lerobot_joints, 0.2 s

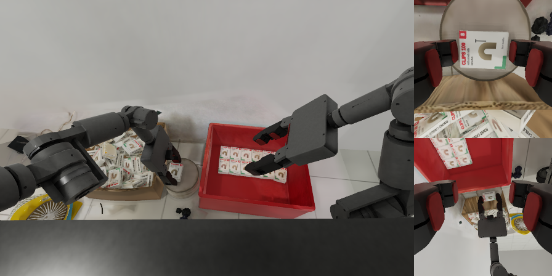R joints 136 -96 72 106 39 -124 -22, 494 -171 449, 17 46 -87, -94 35 0, 106. L joints -136 -107 139 -13 -42 54 72, 574 174 133, -2 -21 -98, -99 14 -1, 102. Torso joints 152. Base. Camera 138 2 1075, 56 1 -83, 0 -100 -1
{"right_j1.pos": 136.2, "right_j2.pos": -95.7, "right_j3.pos": 71.5, "right_j4.pos": 105.6, "right_j5.pos": 38.9, "right_j6.pos": -123.5, "right_j7.pos": -21.7, "right_grip.pos": 100, "left_j1.pos": -135.8, "left_j2.pos": -106.6, "left_j3.pos": 138.8, "left_j4.pos": -12.9, "left_j5.pos": -41.6, "left_j6.pos": 54.3, "left_j7.pos": 71.9, "left_grip.pos": 96, "t1.pos": 152.5, "forward.pos": 0.0, "left.pos": 0.0, "turn_left.pos": 0.0}

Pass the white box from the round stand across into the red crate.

{"right_j1.pos": 137.7, "right_j2.pos": -96.0, "right_j3.pos": 71.9, "right_j4.pos": 105.7, "right_j5.pos": 39.7, "right_j6.pos": -124.9, "right_j7.pos": -20.6, "right_grip.pos": 100, "left_j1.pos": -136.6, "left_j2.pos": -106.6, "left_j3.pos": 138.8, "left_j4.pos": -13.0, "left_j5.pos": -41.7, "left_j6.pos": 55.4, "left_j7.pos": 71.9, "left_grip.pos": 81, "t1.pos": 143.1, "forward.pos": -0.1, "left.pos": -0.3, "turn_left.pos": 0.0}
